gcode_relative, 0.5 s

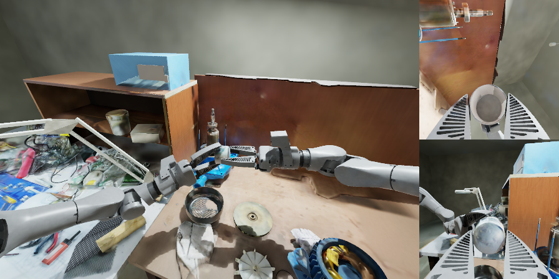R 556 -45 292, 23 97 -10, 97 -23 0, 68. L 566 -16 290, 43 -86 27, -26 17 95, 78. Base. Camera 46 22 651, 87 -1 -50, -1 -100 0

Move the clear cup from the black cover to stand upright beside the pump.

T1 G91 G1 X0.0 Y0.0 Z0.0 A0.0 B0.0 C0.0 S90.2
T2 G91 G1 X0.7 Y0.1 Z-1.5 A0.2 B0.5 C0.1 S75.6
